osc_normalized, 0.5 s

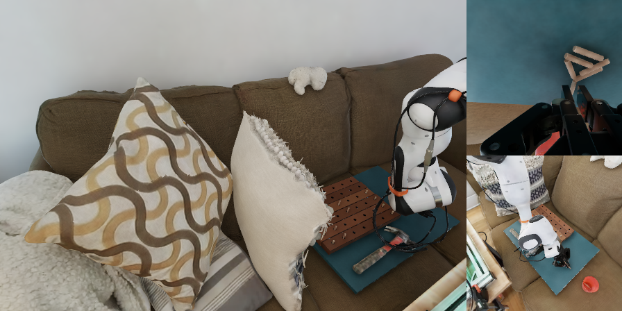R 418 -328 71, 11 -56 -82, 98 18 0, 13. Camera 1 733 880, 70 -37 -60, -43 -90 5

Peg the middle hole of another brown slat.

[0.005, 0.000, -0.020, 0.000, 0.000, 0.000, 0.71]
